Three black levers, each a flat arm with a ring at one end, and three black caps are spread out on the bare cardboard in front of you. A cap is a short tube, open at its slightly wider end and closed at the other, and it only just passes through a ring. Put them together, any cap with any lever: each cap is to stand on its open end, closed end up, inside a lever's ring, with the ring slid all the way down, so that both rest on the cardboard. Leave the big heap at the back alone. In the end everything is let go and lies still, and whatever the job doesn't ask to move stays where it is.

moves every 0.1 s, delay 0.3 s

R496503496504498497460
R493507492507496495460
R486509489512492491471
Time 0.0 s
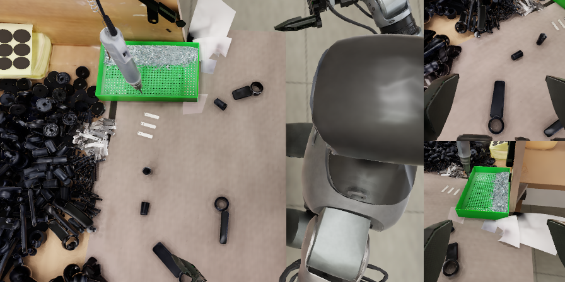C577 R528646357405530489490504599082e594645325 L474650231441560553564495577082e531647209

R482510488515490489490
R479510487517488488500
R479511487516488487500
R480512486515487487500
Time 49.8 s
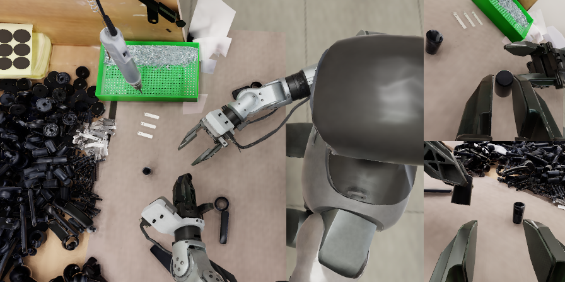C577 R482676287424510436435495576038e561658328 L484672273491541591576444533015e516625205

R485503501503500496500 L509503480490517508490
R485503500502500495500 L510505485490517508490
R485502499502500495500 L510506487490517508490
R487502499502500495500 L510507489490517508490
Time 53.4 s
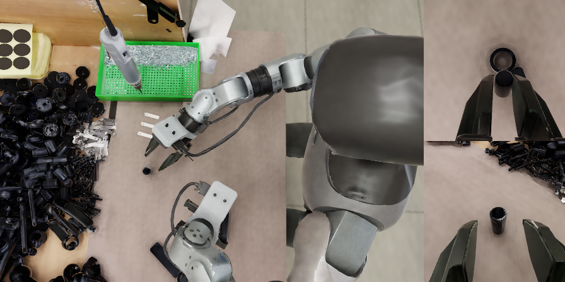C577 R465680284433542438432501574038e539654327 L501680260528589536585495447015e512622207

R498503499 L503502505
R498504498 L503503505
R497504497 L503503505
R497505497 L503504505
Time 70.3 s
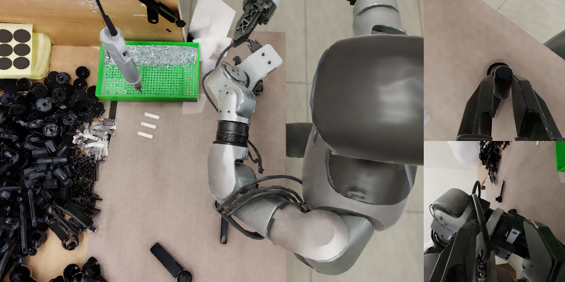C577 R509652341445522420506597522039e563623358 L525679331547581534555502417015e506643270

L502505503
L501506503
L500506501
L501506501
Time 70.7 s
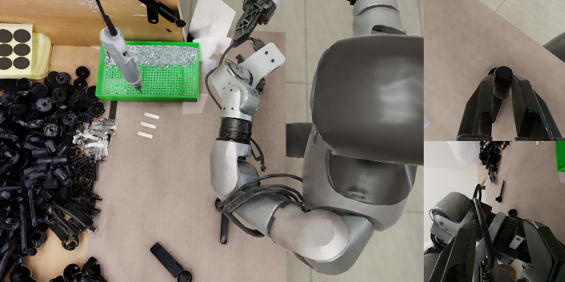C577 R509652341444522420506597522039e563623358 L527680333547582533555503417015e507643271

L503507502
L503507502
L502507502
L502506502
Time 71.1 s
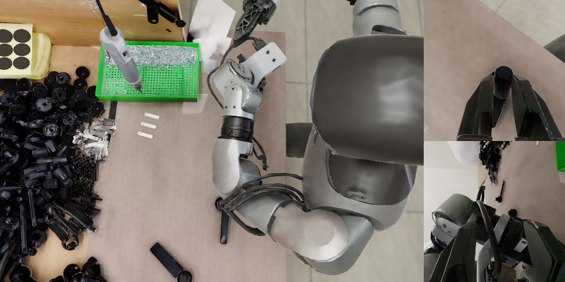C577 R509652341445522420506597522039e564623358 L527681333546582534555503417015e508643272

L502505502
L502506502
L502506502
L502505501
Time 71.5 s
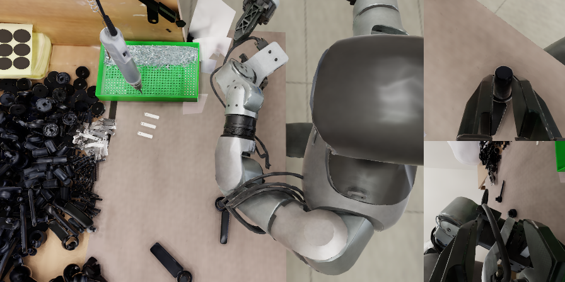C577 R509652341445522420506597522039e564623358 L529682334546582534555503417015e509643273

L501505500500500500490
L501506500501500498490
L500506500504500493490
L498506498507500489490
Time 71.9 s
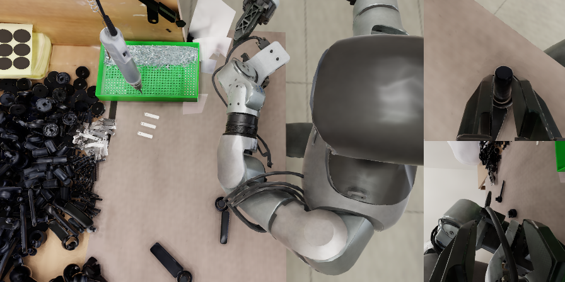C577 R509652341445522420506597522039e564623358 L529683335546582534556503417015e510644273

L496507496508500486490
L495508495508500485490
L495509495505499489490
L494509495505499490490
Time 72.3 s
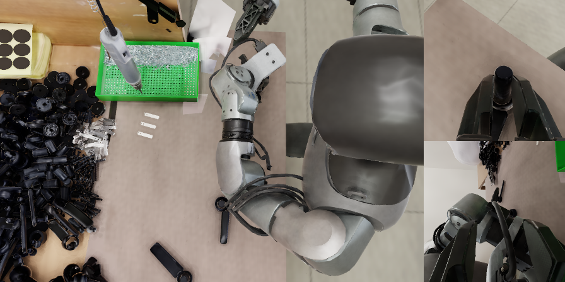C577 R509652341445522420506597522039e564623358 L530683336556572541555505416015e510646271

L493510494504499489490
L494510494503499491490
L493511493503499491490
L494511493503499491490
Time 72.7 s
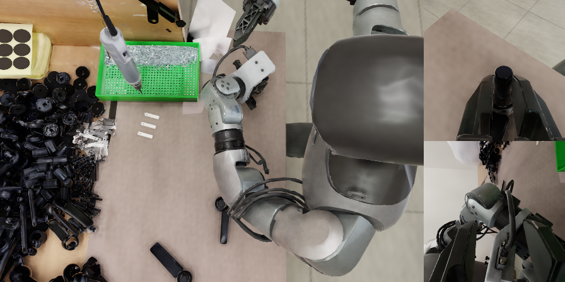C577 R509652341445522420506597522039e564623358 L529683335567558547554505416015e510648268

L495511494501498493490
L495511495499498497490
L496511495496498500490
L496511495496498501490
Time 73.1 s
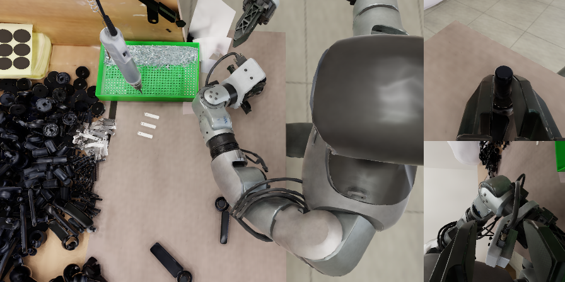C577 R509652341445522420506597522039e564623358 L529683335573545550554505416015e511649269

L497511495496498502490
L497511495496499502490
L498510495496499502490
L497511495495499502490
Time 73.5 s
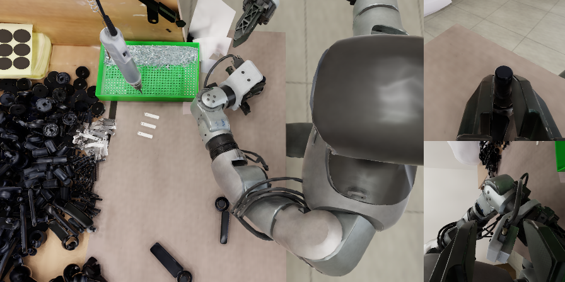C577 R509652341445522420506597522039e564623358 L528683335574544551555505417015e511649269

L497511495495499502490
L497511495496499502490
L496511495496499502490
L498498497496499502490
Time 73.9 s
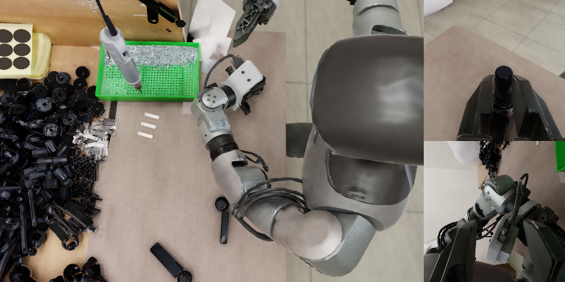C577 R509652341445522420506597522039e564623358 L528683335573544551555505417015e511649268

L500485500495499502490
L499484497493500507490
L497488495492501511490
L493496491490501515490
L491499490489501517490
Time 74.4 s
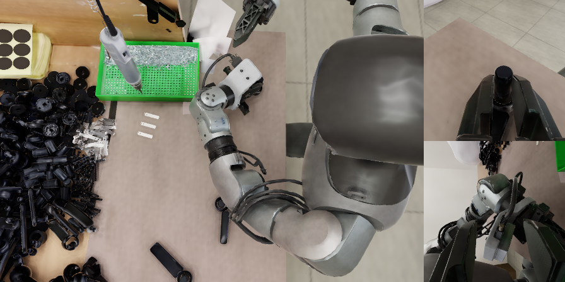C577 R509652341445522420506597522039e564623358 L527680335571549550557502418015e509649267

L494501493492501512490
L495501493493501510490
L494501493493500510490
L493499493493500511490
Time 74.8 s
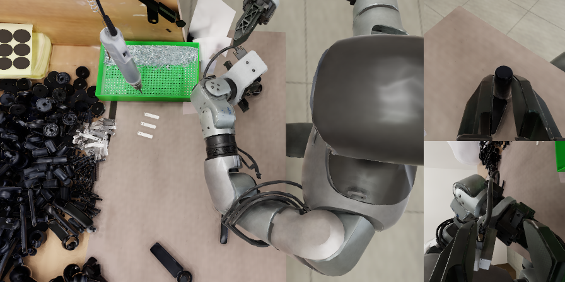C577 R509652341445522420506597522039e564623358 L524678332562564545556503418015e506647266

L495501495495500508490
L495502495495500507490
L494501495495500507490
L493500494494500508490
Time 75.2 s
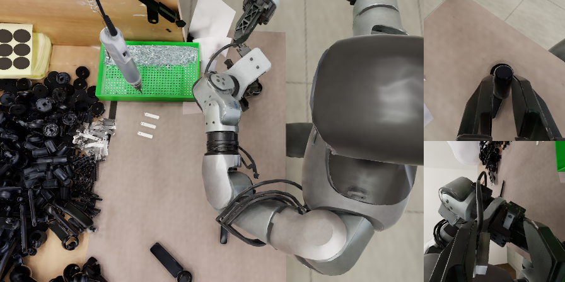C577 R509652341445522420506597522039e564623358 L522677331554574540556503417015e504644266

L493500494494500508490
L494501495495500507490
L495502497497500505490
L497502498499500503490
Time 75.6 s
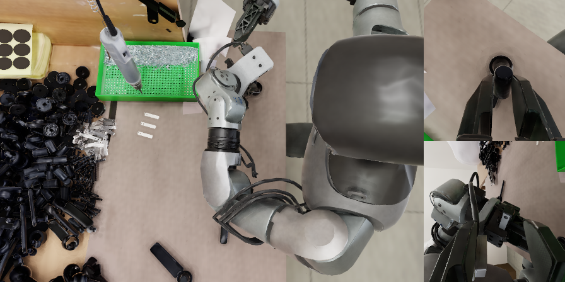C577 R509652341445522420506597522039e564623358 L521677329549580535556503417015e503642267

L498502499
L498501499
L497502499
L498501499
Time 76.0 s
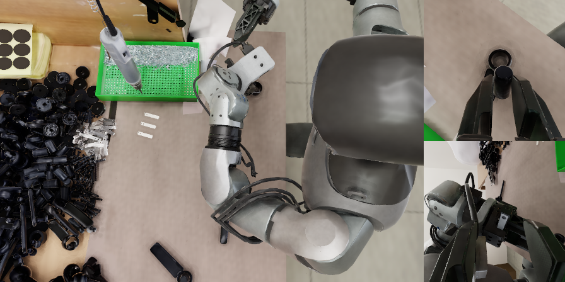C577 R509652341445522420506597522039e564623358 L521677329546582534555503417015e503641267

hold
hold
hold
hold
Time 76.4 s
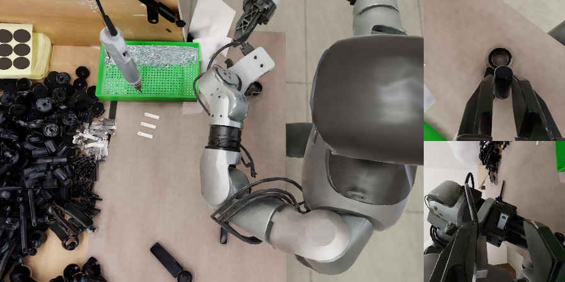C577 R509652341445522420506597522039e564623358 L520677328545583533555503417015e503641267

L501501501
L503502503
L504503504
L505503504
L505503504
L505504504
L505504504
L505504504
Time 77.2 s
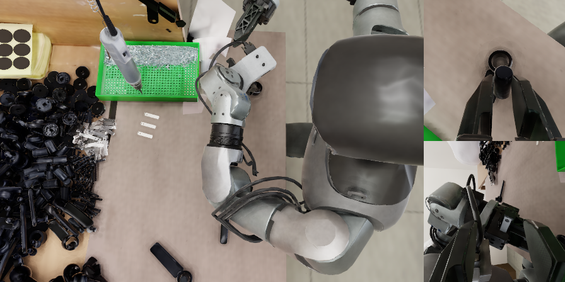C577 R509652341445522420506597522039e564623358 L521678329545583533555503417015e504641268

L506504504
L505504503
L505504503
L505503503
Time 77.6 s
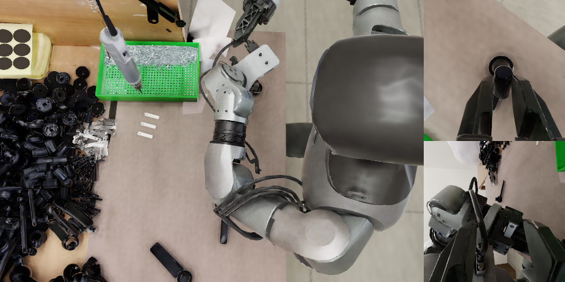C577 R509652341445522420506597522039e564623358 L523679331545583533555503417015e505642270

L505504503
L505505503
L505506503
L505505503
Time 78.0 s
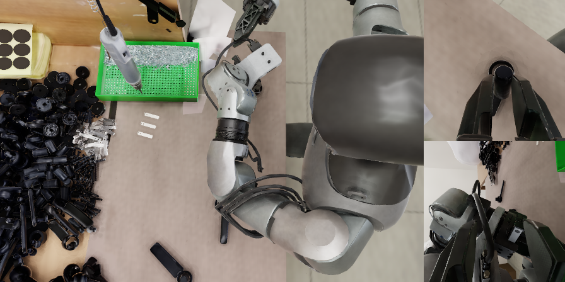C577 R509652341445522420506597522039e564623358 L524680332545583533555503417015e506642271

L505505503
L505505503
L505505503
L505505502
